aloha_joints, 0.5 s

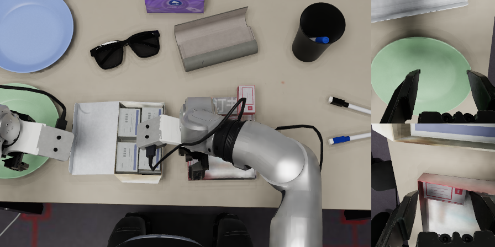R joints -95 -21 95 19 44 55 60, 241 -26 26, -25 -2 -97, 97 5 -25, 62. L joints -97 91 -102 -1 -14 5 -71, 247 272 79, -1 0 -100, -99 17 1, 57. Camera 94 -10 905, 24 1 -97, 3 -100 0
[-1.685, 1.585, -1.784, -0.018, -0.252, 0.091, -1.245, 0.70, -1.666, -0.370, 1.660, 0.332, 0.773, 0.967, 1.055, 0.75]

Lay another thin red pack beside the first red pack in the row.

[-1.685, 1.585, -1.784, -0.018, -0.252, 0.091, -1.245, 0.69, -1.689, -0.390, 1.651, 0.310, 0.784, 0.981, 1.068, 0.73]
